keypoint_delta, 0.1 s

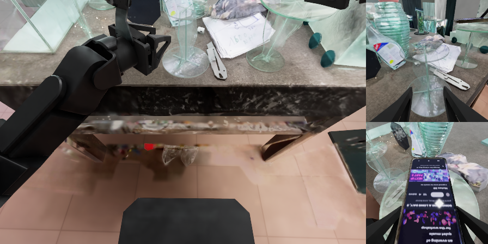R 289 154 414, -57 54 62, 74 1 67, 72. L -52 221 354, 62 13 77, 78 2 -63, 45. Base. Camera 354, 1 86 50, 100 -1 0

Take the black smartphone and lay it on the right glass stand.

R500499500511499510487498488 L511517495498496505488496507 B500500500
